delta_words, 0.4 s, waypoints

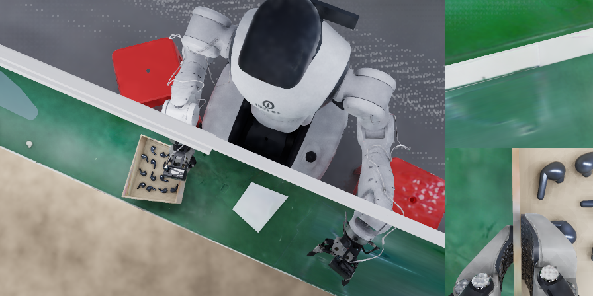R -131 1786 359, -2 78 -63, -96 15 22, 4. L 315 1729 52, -51 58 -63, -79 -1 62, 120. Camera 1905, 0 97 24, 100 0 0

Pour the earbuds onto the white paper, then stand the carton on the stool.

R right 40 up 53 near 15 tipaway 5 ccw 18 tipright 7 close 4
